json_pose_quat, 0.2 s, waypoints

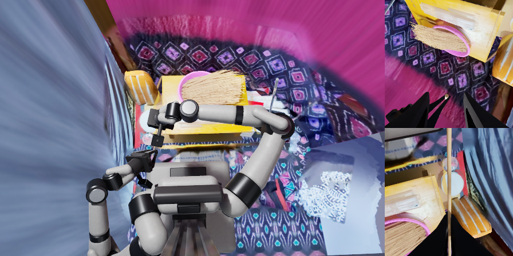R 288 125 329, 4 26 -96, 14 95 26, 3. L 171 148 333, 64 -46 -62, 12 85 -50, 36. Camera -5 -4 1196, 31 -1 -95, -1 -100 1
{"right": {"position": [0.288, 0.125, 0.329], "rotation": [0.011, 0.074, 0.988, 0.132], "gripper": 0.003}, "left": {"position": [0.171, 0.148, 0.333], "rotation": [0.347, -0.034, 0.898, -0.267], "gripper": 0.036}}

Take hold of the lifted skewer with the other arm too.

{"right": {"position": [0.277, 0.130, 0.337], "rotation": [0.008, 0.071, 0.989, 0.130], "gripper": 0.001}, "left": {"position": [0.171, 0.148, 0.332], "rotation": [0.347, -0.035, 0.898, -0.267]}}
